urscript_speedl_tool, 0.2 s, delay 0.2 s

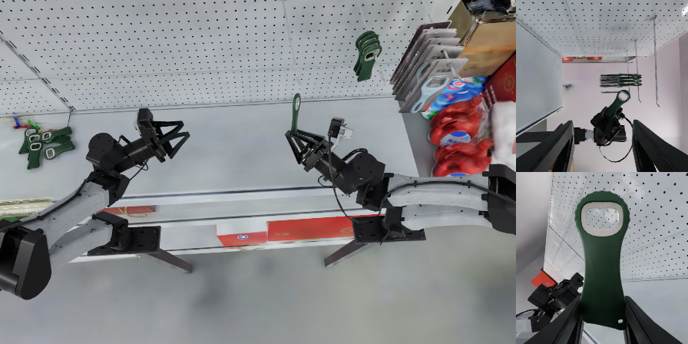R 83 653 377, -73 -12 67, 43 68 59, 36. L -206 690 411, 88 -5 48, -5 -100 -1, 52. Camera 928, -1 92 39, 100 1 0

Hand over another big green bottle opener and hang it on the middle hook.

speedl(in_tool([0.121, 0.031, -0.079, -0.03, 0.37, -0.62]), a=5) # right
rq_move(255) # right
speedl(in_tool([0.000, 0.000, 0.000, 0.00, 0.00, 0.00]), a=5) # left
rq_move(117) # left
